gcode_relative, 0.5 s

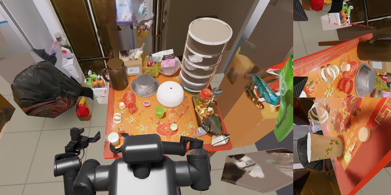R 310 184 92, 62 61 -50, -71 71 0, 94. L 373 338 135, 78 -22 -58, -27 -96 1, 108. Camera -142 -22 1224, 57 -2 -82, -6 -100 -2

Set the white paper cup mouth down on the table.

T1 G91 G1 X23.8 Y23.4 Z-19.5 A-0.4 B0.0 C0.0 S81.7
